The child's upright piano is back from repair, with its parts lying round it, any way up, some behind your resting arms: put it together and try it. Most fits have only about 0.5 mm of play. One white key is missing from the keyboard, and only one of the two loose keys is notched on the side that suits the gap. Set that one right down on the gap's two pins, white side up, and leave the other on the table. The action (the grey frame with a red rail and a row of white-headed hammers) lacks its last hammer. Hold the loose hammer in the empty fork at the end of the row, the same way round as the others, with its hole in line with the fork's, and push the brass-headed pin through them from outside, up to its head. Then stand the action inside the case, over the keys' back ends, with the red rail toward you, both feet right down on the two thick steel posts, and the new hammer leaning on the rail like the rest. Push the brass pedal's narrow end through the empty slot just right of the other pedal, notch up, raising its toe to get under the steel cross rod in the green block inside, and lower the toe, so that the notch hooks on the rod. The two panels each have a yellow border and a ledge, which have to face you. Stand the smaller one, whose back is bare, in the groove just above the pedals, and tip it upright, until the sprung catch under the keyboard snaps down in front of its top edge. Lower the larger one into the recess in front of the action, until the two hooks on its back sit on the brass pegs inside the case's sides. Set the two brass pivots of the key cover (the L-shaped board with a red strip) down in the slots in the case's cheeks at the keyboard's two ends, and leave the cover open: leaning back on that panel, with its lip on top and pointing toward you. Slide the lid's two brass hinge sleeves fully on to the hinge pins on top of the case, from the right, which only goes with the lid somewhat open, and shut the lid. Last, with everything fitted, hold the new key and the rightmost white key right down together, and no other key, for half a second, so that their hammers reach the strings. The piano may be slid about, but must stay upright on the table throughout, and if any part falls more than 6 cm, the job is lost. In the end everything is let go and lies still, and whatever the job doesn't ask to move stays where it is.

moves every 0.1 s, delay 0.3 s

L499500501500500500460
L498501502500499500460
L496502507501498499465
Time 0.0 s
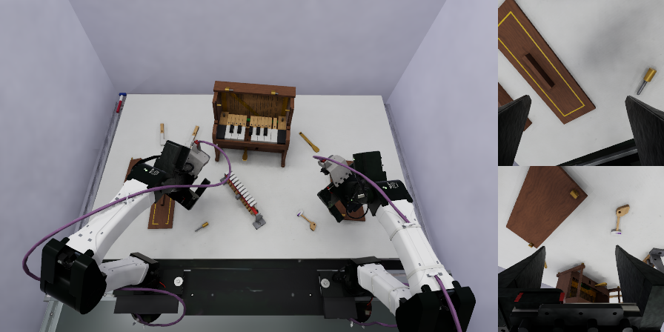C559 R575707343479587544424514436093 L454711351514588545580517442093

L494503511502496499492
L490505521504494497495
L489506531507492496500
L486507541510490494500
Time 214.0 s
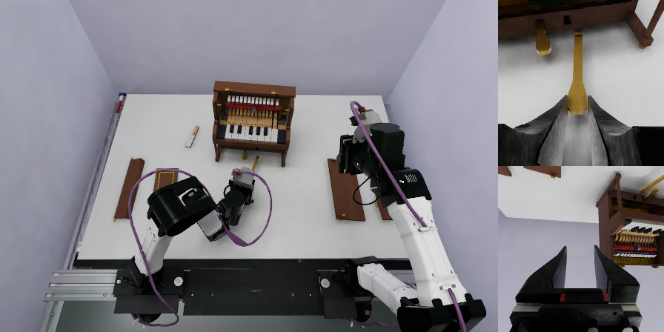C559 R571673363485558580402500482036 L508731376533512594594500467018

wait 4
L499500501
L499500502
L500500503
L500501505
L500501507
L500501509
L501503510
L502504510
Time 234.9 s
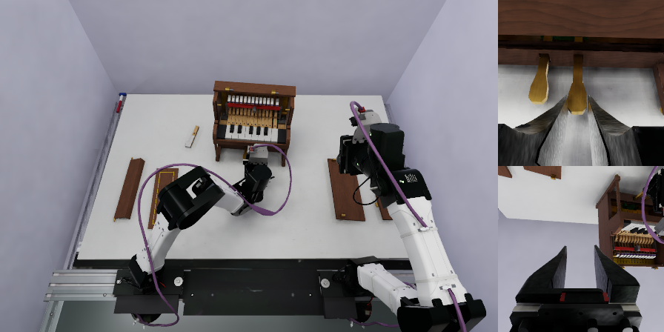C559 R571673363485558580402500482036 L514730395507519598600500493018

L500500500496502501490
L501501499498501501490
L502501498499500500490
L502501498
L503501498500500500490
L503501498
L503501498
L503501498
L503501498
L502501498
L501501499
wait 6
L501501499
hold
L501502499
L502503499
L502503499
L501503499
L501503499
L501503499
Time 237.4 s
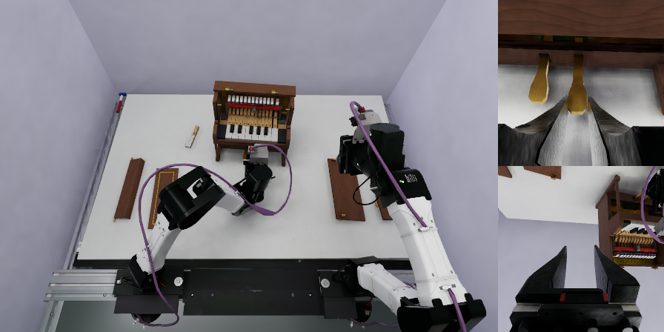C559 R571673363485558580402500482036 L514730396506519598600499494018

L501502499
L501502499
L501502499
L501502499
L501502499
L501502499
L501502499
L501502499
L501502499
L501502499
L501502499
L501502499
L501502499
L501502499
L501502499
L500502499
L500502499
L501502499
L501502499
L500502499
L500502499
L501502499
hold
L500501500
L500501500500500500490
hold
hold
hold
hold
hold
hold
hold
hold
hold
hold
hold
hold
hold
L501500499
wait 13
L499500501
L497501503500499500490
L497501503
L497501503
L497501503
L497501503
L497501502
L497501502
L497501503
L497501502
L498501502
L498500502
L498501502
L497501502
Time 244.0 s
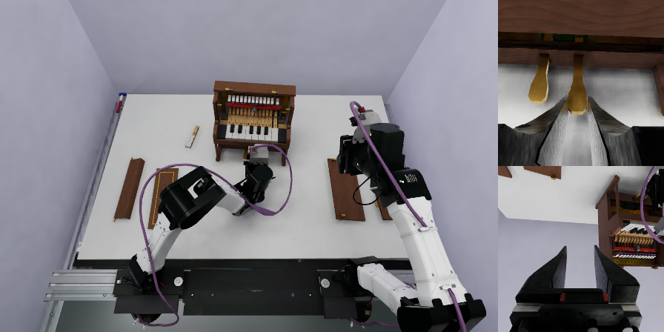C559 R571673363485558580402500482036 L514730396505518598600499495018

L497500502
L497501502
L498501502
L497500502
L496500503
L495500504
L495500504
L495500504
L494499504
L494499504499500500490
L494499503
L494498503498500501490
L494498502
L494498502497501501490
L494498502497501501490
L493498502496502502490
L493497502496502502490
L493497502495502502490
L493497502495502502490
L493497502495503502490
L493497502496502503490
L493497502496502503490
L493497502497502502490
L494497501
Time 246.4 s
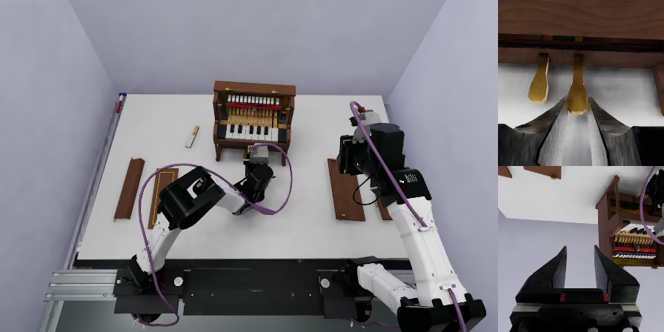C559 R571673363485558580402500482036 L514730396506520598600498494018

L496498498
L496498497
L496498497
L496498498
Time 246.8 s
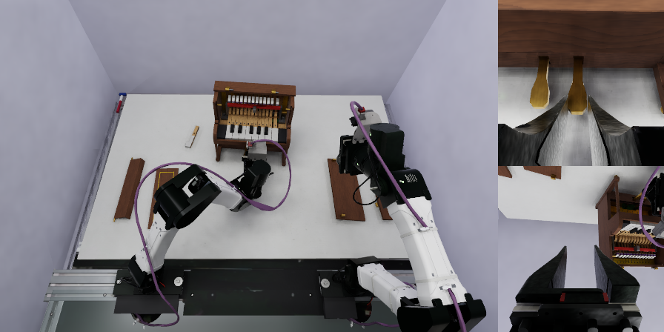C559 R571673363485558580402500482036 L513730397510523597600498491018

L495498498
L494499499
L494499499
L495499500
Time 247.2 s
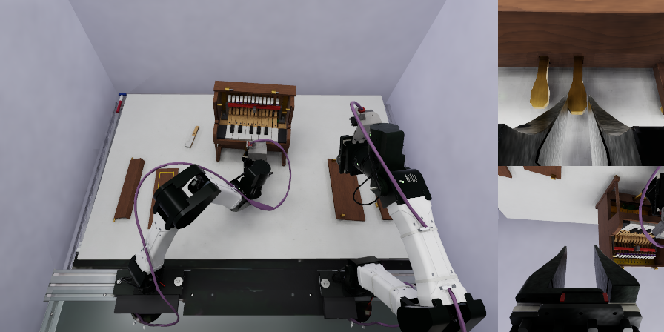C559 R571673363485558580402500482036 L513730397510524597600498490018

L495499500
L495499500501498502490
L495499500501498502490
L496499501
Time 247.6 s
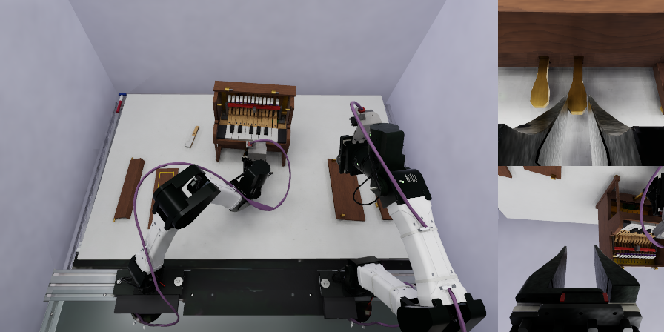C559 R571673363485558580402500482036 L513730396510524597599498490018

L497499501501498502490
L497500502501498502490
L497500502
L497499503
L498500503
L499500503
L500500504
L500500504
L500500505
L501500505500498502490
L501500506
L502500506
L502501506
L503501506
L504501506
L504501507
L504501507
L504501508
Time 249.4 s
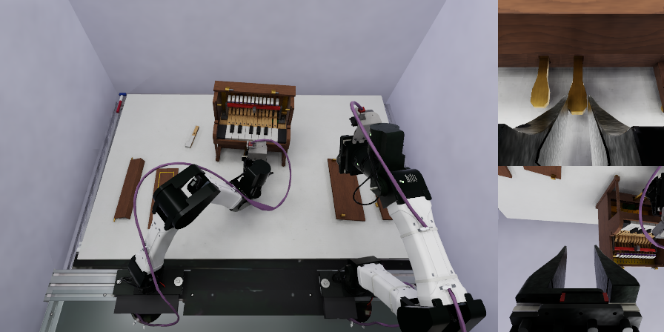C559 R571673363485558580402500482036 L513730397510524597600499490018

L505502508
L505502508
L505502508
L504502507
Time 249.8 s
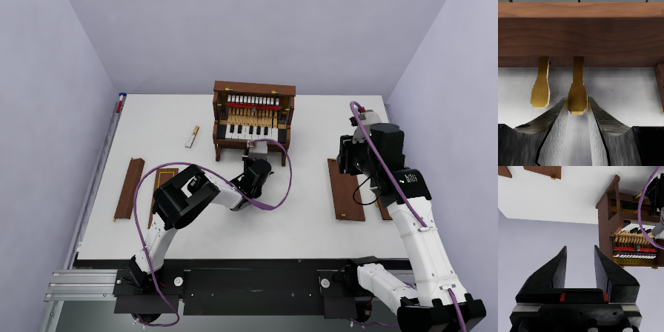C559 R571673363485558580402500482036 L513730397509525596600500490018

L504502507
L504502507
L504502507
L504502507
L504502506
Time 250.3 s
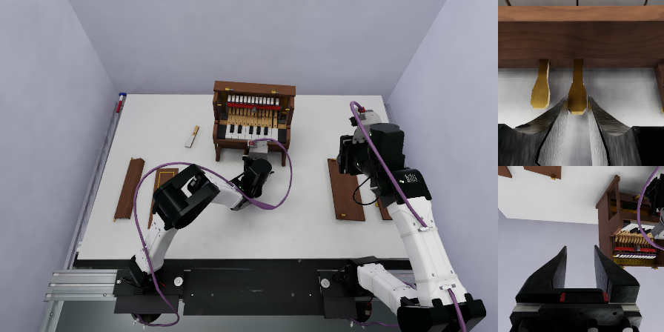C559 R571673363485558580402500482036 L513730397509525596600501490018

L503501504
L503501502
L503501502
L503501501
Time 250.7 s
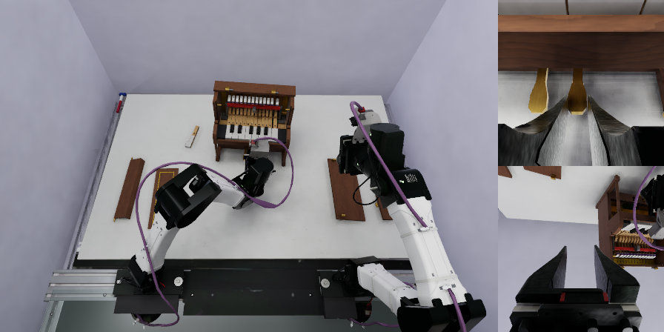C559 R571673363485558580402500482036 L514730398507525597600502492018

L502500501
L502500501
L502500501
L502500501
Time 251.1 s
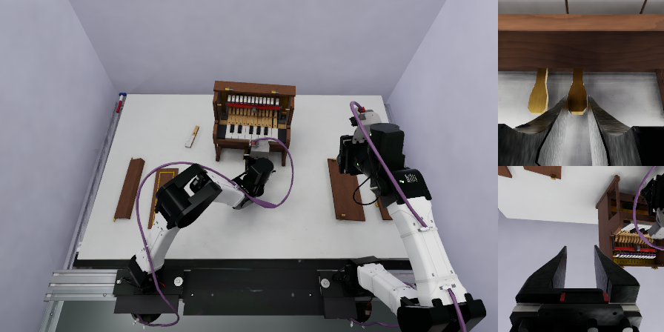C559 R571673363485558580402500482036 L514730398507524597600502492018

L503501500
L504501499
L504501499
L503501499501501499490
L503502499503501499490
L503503499505501499490
L502503498506501499490
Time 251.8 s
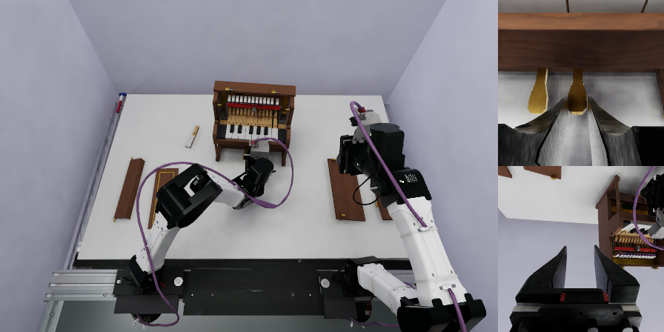C559 R571673363485558580402500482036 L514730398507524597600501493018

L502503497507502499490
L501503496507502498490
L501503495507502498490
L500502495506502498490
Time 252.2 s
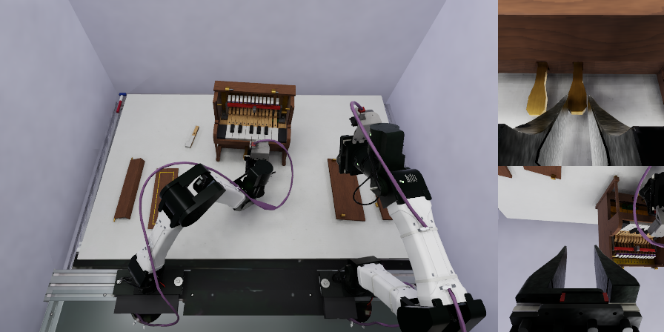C559 R571673363485558580402500482036 L514731399506520598600501493018

L500501495505502499490
L500501495504503499490
L500500495503503499490
L500500495502502499490
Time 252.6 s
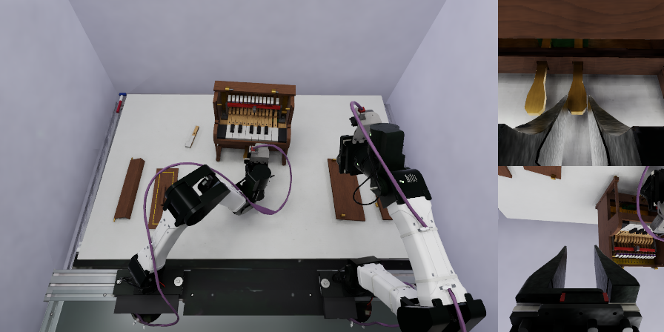C559 R571673363485558580402500482036 L514732399506514599600501494018

L500499495
L501499495
L501500496
L501500496
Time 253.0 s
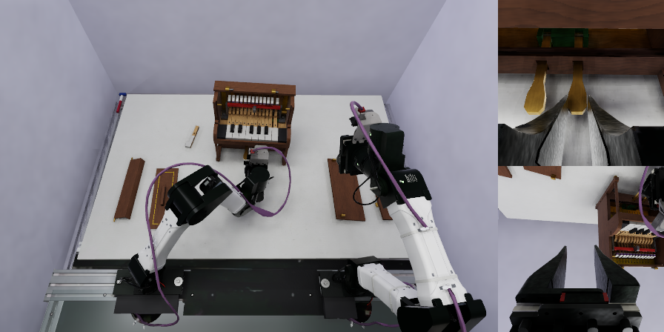C559 R571673363485558580402500482036 L514732399507511599600500493018

L500500497
L499500498
L499500498
L498500500
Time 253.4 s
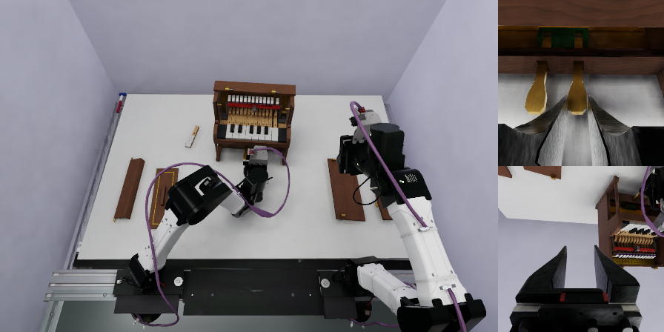C559 R571673363485558580402500482036 L514732399508510599600500492018

L498501503
L499502504
L501502505500499500490
L503502504
L503502503
L503502503500500500514
L503502503500500500513
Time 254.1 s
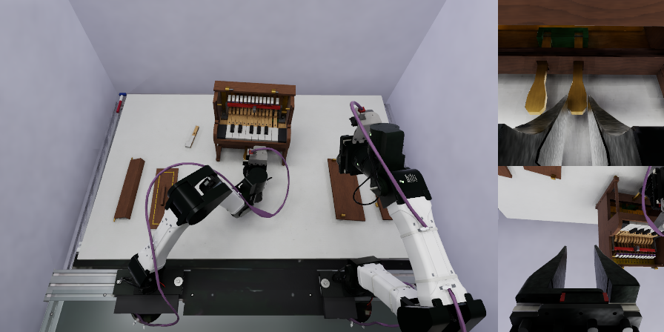C559 R571673363485558580402500482036 L514732399508510599600499492018

L502502503500500500512
L502506503
L502508502497500502500
L501509501497500502500
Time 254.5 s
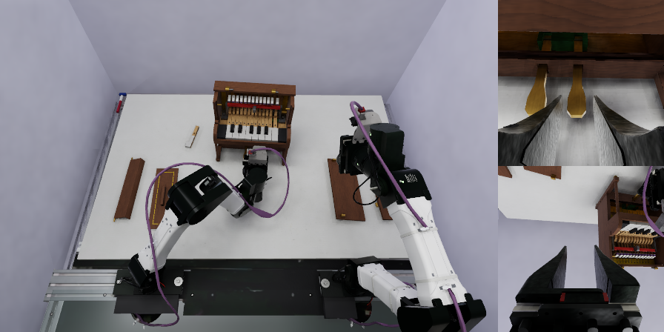C559 R571673363485558580402500482036 L514731399508508599600498492029

L500510500497500503500
L500509497497500503500
L501507495497501502500
L501502489
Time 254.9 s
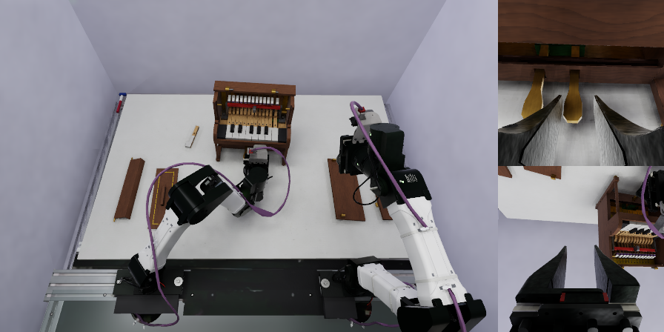C559 R571673363485558580402500482036 L515730400508507599600497492030

L501498485
L499497485
L499496482
L502492481
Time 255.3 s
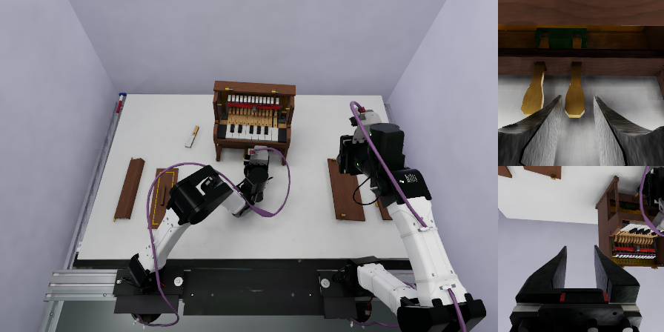C559 R571673363485558580402500482036 L514733400508510599600500492030

L503488482501501497500
L503484483502501496500
L503480484503500495500
L503478486503500494500
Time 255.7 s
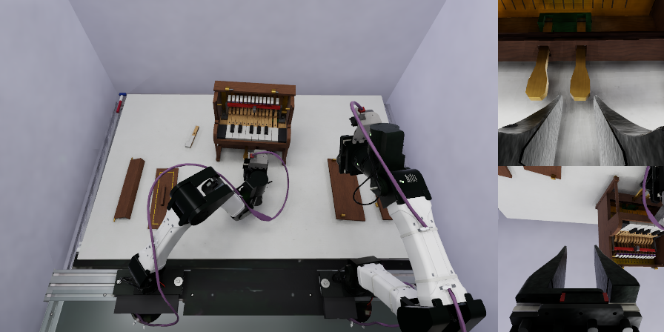C559 R571673363485558580402500482036 L513736397507512599600503493030

L504475487504500494500
L504476490504501493500
L504477492503501493500
L504477494503501493500
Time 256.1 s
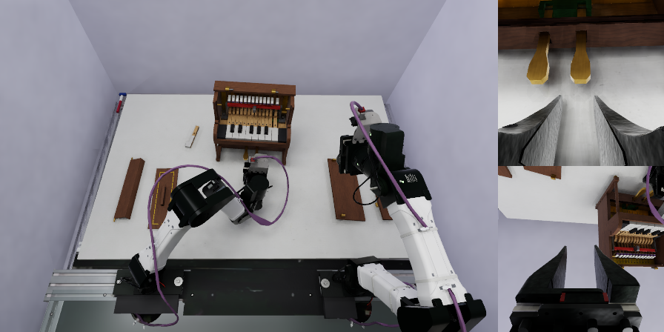C559 R571673363485558580402500482036 L513737393506514599600505493030

L504477494503501493500
L504478494503501493500
L504479494503501494500
L504481495503501494500
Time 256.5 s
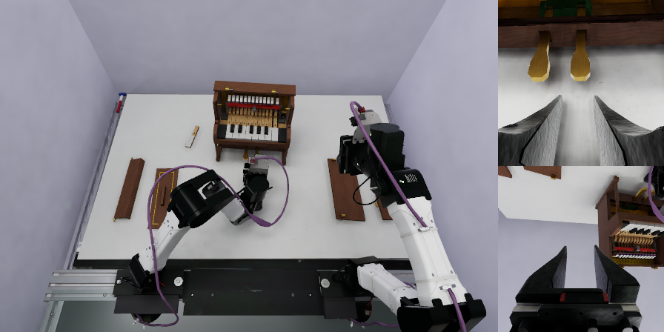C559 R571673363485558580402500482036 L513737393507513599600505493030

L504486497503500495500
L502494498501500497500
hold
L499503500
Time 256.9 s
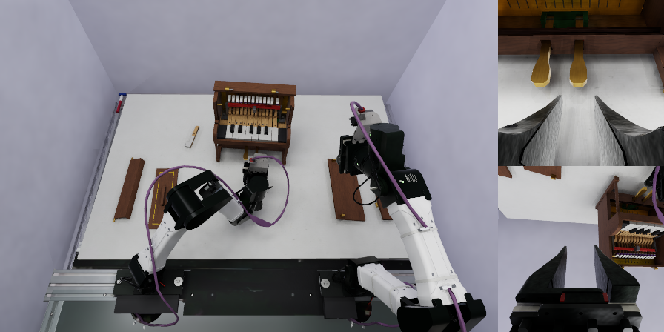C559 R571673363485558580402500482036 L513732392508511599600501492030

L499503500
L499502500
L499502500
L499502501
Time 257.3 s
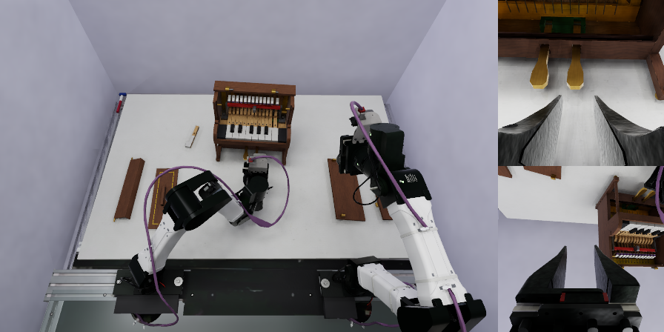C559 R571673363485558580402500482036 L514731391508510599600498492030

L499502501
L499502500
hold
hold
hold
L499502500
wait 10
L499500500
L498499499
L493498498498499501500
L489496496497498502500
L482492492494497502500
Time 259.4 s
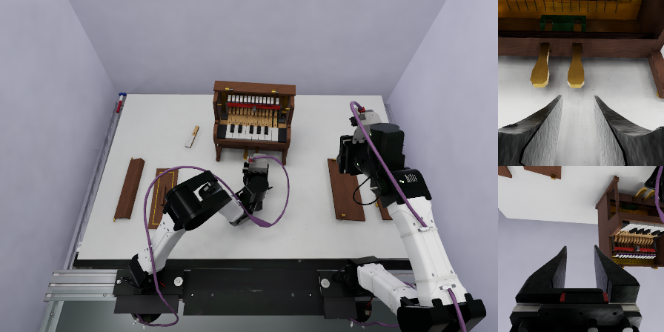C559 R571673363485558580402500482036 L514731391508511599600499492030

L477488487493497502500
L470487482489496503500
L465489478487495505500
L461493476485495506500
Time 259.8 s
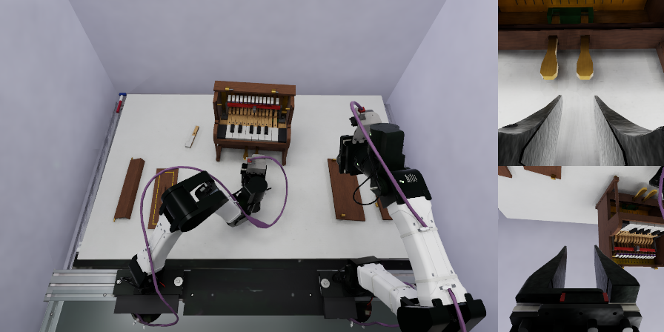C559 R571673363485558580402500482036 L510731389507515599600502492030

L457497475483494507500
L466505481486495507500
L464509483485496506500
L460512484483497505500
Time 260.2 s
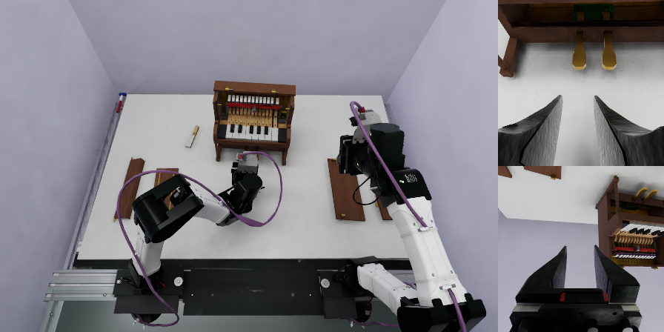C559 R571673363485558580402500482036 L502724382504524597600504495030

L460512485484497505500
L459507488484497501500
L460507490484499500500
L455512489481500499500
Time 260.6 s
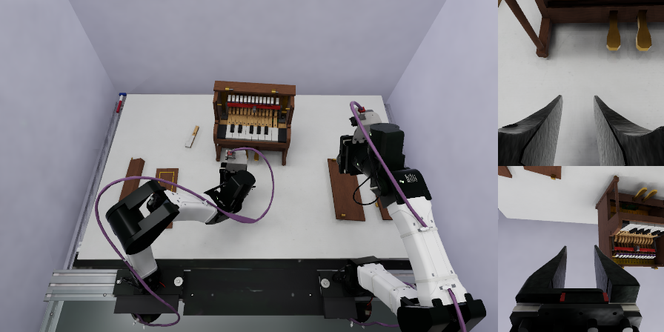C559 R571673363485558580402500482036 L490723377498537593600509498030

L466512491485500500500
L469511490485501499500
L469512490484502499500
L461512489482501498500
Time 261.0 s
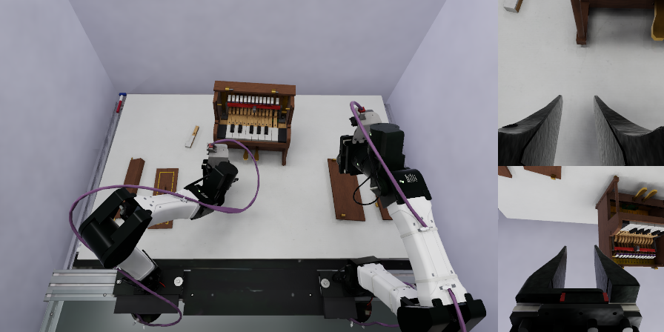C559 R571673363485558580402500482036 L476722376495548588600508501030

L467508492485501499500
L469508490485503499500
L469510489483504500500
L463508490482504499500
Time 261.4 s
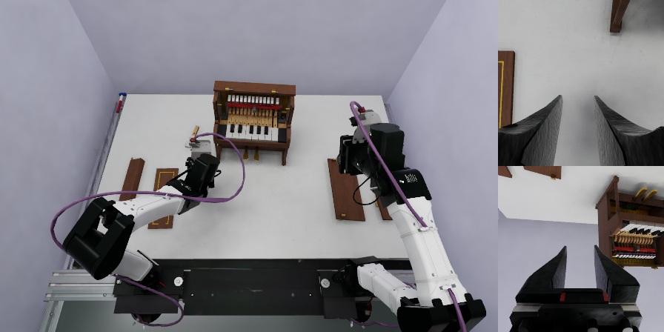C559 R571673363485558580402500482036 L465722374494558581600505504030

L470504493486503499500
L474501494487505498500
L476499495488506496500
L472498497488505495500
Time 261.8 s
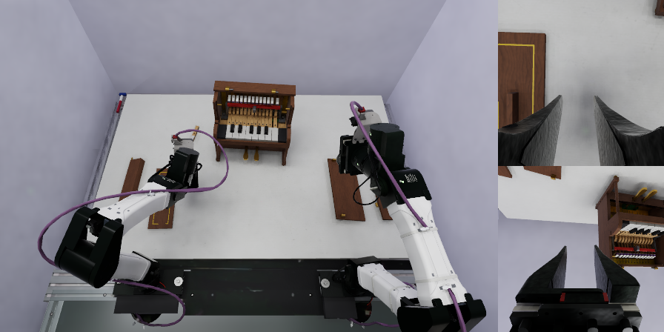C559 R571673363485558580402500482036 L452725371493570571600504506030

L478496499491504496500
L486498498492506495500
L491500497493507494500
L490502497494506493500
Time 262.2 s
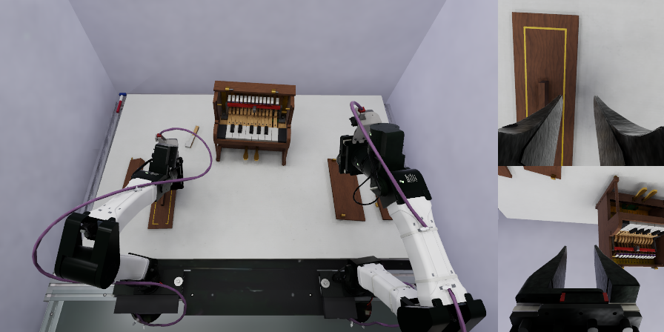C559 R571673363485558580402500482036 L441726368494579562600501507030

L488501499495505493500
L493500501496505494500
L497500502497506494500
L498500503498505495500
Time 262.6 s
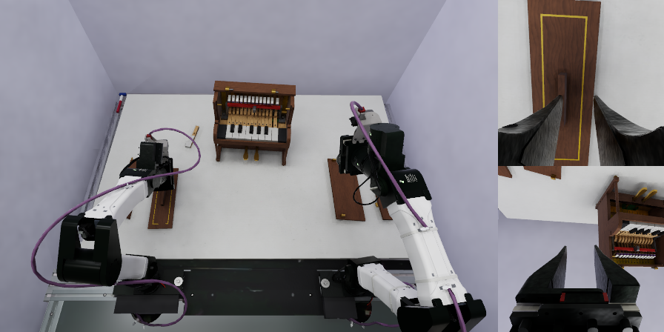C559 R571673363485558580402500482036 L436728366499583556600497506030

L498501503498505495500
L497502503497504495500
L498502503497504496500
L499502503497504497500
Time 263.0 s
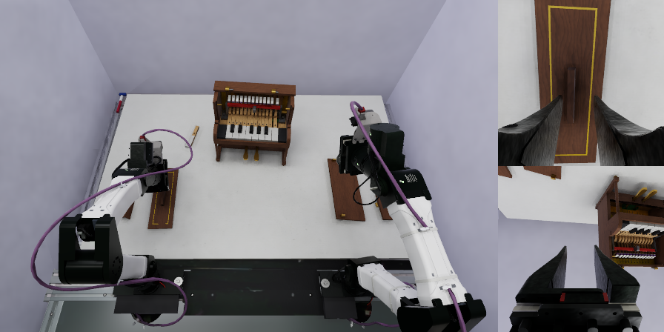C559 R571673363485558580402500482036 L433728364504585553600492505030

L500501504498504497500
L501500505499504497500
L501500506499503498500
L502500506499503498500
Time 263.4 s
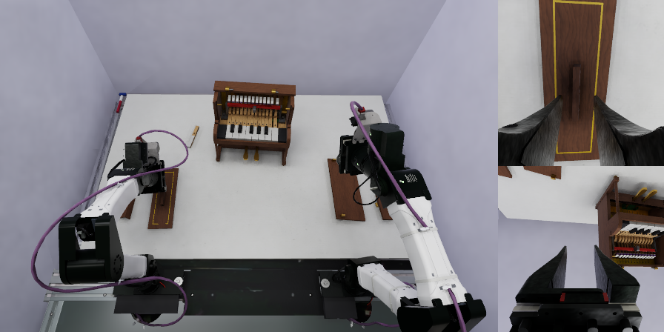C559 R571673363485558580402500482036 L432729363507585551599489505030

L502500507499503499500
L502500507499503499500
L502500507499503499500
L502499506
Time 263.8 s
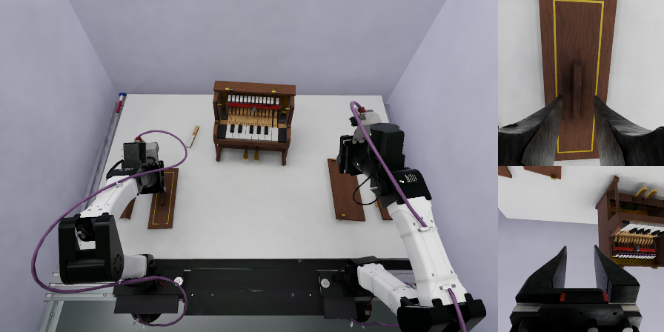C559 R571673363485558580402500482036 L432729363508586551599489504030

L502499503
hold
hold
hold
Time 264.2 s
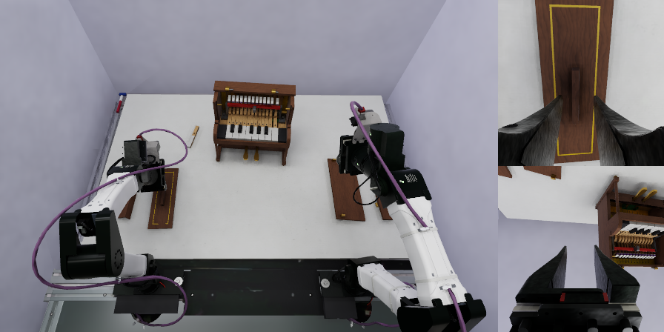C559 R571673363485558580402500482036 L432729365509586550599488502030

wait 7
L500501500
L501502501
L502507502
L502511504
L501515505
L500516506
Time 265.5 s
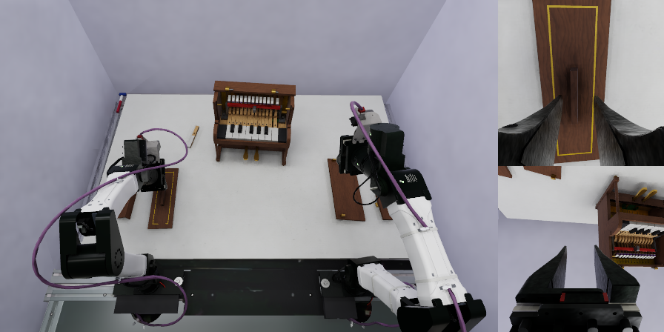C559 R571673363485558580402500482036 L432729365510586550599488502030

L500515505
L501516502
L501516500
L501515500
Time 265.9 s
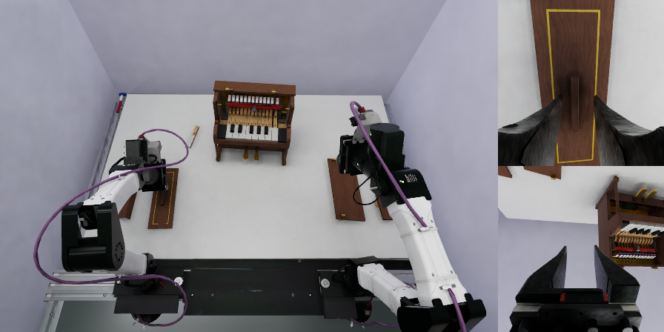C559 R571673363485558580402500482036 L432732366510586549599487502030

L501514499
L501513499
L501512497
L501512497
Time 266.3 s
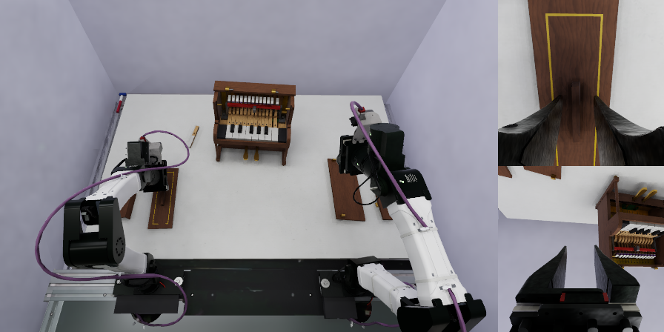C559 R571673363485558580402500482036 L432735367510586550599488502030

L501511497
L501510497
L501508496
L501507496
